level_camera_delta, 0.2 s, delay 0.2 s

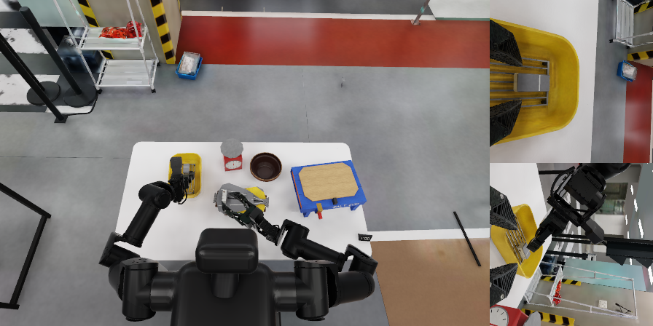R -54 1180 494, -74 15 66, 65 -10 75, 44. L -270 1299 678, -4 71 70, 100 0 5, 45. Camera 1374, 2 87 49, 100 -2 0

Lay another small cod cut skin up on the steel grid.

R490532489491516499498 L501495496501500500501
